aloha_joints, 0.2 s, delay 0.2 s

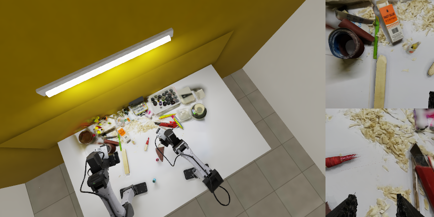R joints 26 81 57 -28 -12 -14, 324 -53 147, 46 44 -77, 70 -72 0, 37. L joints 12 78 98 -84 7 10, 277 288 297, 44 -4 -90, 0 -100 4, 94. Camera 205 -34 1314, 26 -7 -96, -27 -96 0
[0.205, 1.365, 1.707, -1.472, 0.127, 0.166, 1.00, 0.459, 1.414, 1.002, -0.485, -0.204, -0.251, 0.39]

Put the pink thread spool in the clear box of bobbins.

[0.205, 1.365, 1.707, -1.472, 0.127, 0.166, 1.00, 0.600, 1.236, 0.914, -0.588, -0.158, -0.176, 0.38]
